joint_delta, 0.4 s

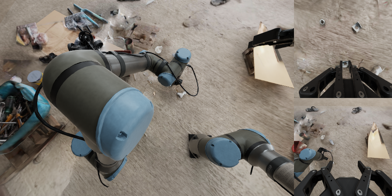R joints -72 -54 -110 -79 83 15, 373 -367 437, 48 1 -88, 1 -100 0, 88. L joints -124 -118 -104 -49 90 -16, 415 -122 14, 0 0 -100, -30 -95 0, 23. Camera 57 10 749, 31 5 -95, 6 -100 -3

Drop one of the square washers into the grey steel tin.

L504523512460499504477
